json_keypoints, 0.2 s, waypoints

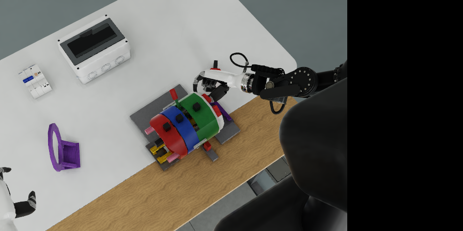R 465 -106 104, -6 98 -19, 99 9 14, 10, tips -109 120 150, -122 157 165, -106 114 121, -122 112 104, -143 110 95. L 415 408 290, 47 -65 -60, 88 24 42, 65, tips 47 98 186, 49 194 195, 52 125 145, 71 130 131, 93 133 126. Camera 27 244 1173, 36 -22 -91, -52 -85 0
{"right": {"points": [472.2, -223.5, 127.3, 450.6, -107.2, 102.4, 480.0, -104.6, 106.5], "thumb": [-108.7, 119.5, 149.9], "index": [-122.0, 156.9, 165.3], "middle": [-106.3, 114.0, 121.1], "ring": [-122.0, 112.1, 104.1], "little": [-143.3, 110.0, 95.2]}, "left": {"points": [358.8, 486.0, 362.0, 452.0, 418.5, 307.4, 377.3, 398.0, 271.8], "thumb": [46.8, 97.7, 186.0], "index": [48.9, 194.2, 195.2], "middle": [52.4, 124.8, 144.7], "ring": [70.6, 129.6, 131.2], "little": [92.7, 133.1, 125.7]}}

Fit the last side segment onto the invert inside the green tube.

{"right": {"points": [474.9, -223.2, 127.1, 457.2, -106.6, 102.6, 477.0, -104.9, 104.7], "thumb": [-108.7, 119.4, 149.9], "index": [-122.0, 157.0, 165.4]}, "left": {"points": [358.9, 486.1, 361.9, 454.1, 419.1, 308.4, 375.3, 397.5, 270.8], "thumb": [46.8, 97.8, 186.0], "index": [49.0, 193.8, 195.3]}}
